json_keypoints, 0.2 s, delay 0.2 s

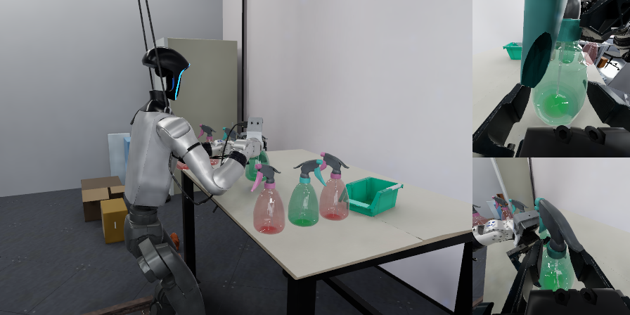R 339 -14 178, 60 79 -12, 80 -60 -1, 38. L 339 -5 108, 15 -98 -14, -99 -16 4, 78. Camera -276 -1116 409, 42 88 -22, 90 -43 0
{"right": {"points": [267.5, -108.8, 191.6, 316.1, 3.9, 177.9, 362.1, -30.9, 177.2]}, "left": {"points": [320.7, 112.0, 125.1, 290.4, -13.1, 110.2, 386.7, 2.2, 105.9]}}

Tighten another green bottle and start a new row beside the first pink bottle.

{"right": {"points": [267.8, -108.4, 191.0, 332.3, -7.7, 176.7, 348.1, -19.9, 176.5]}, "left": {"points": [323.3, 111.9, 133.4, 313.0, -10.4, 120.1, 369.8, -1.5, 118.9]}}
